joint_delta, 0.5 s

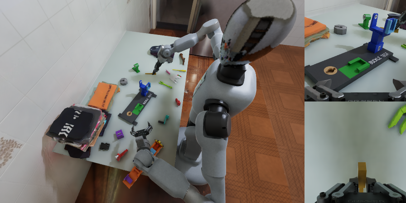R joints 11 19 -76 93 -89 38 -8, 505 -399 56, 37 11 -92, -27 96 1, 13. L joints 101 -40 -41 -113 -37 15 44, 372 169 146, 47 -78 -41, -81 -56 16, 102. Camera 134 540 1041, 21 -53 -82, -93 -38 0

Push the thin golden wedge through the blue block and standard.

R502437510658595478331487
